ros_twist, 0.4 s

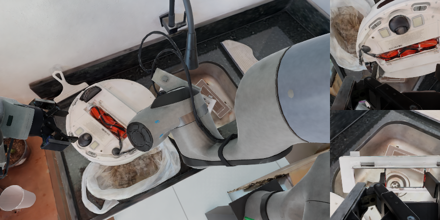R 444 -213 298, 44 -59 -67, -80 -60 0, 63. L 461 155 369, 3 -47 -88, 100 8 -1, 88. Camera 142 -2 947, 40 -18 -90, -42 -91 0

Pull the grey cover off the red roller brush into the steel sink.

right_twist: {linear: {x: -0.009, y: -0.075, z: -0.092}, angular: {x: -0.06, y: 0.05, z: 0.22}}
right_gripper: {position: 0.024}
left_twist: {linear: {x: 0.000, y: 0.001, z: -0.001}, angular: {x: 0.00, y: 0.00, z: 0.00}}
left_gripper: {position: 0.088}
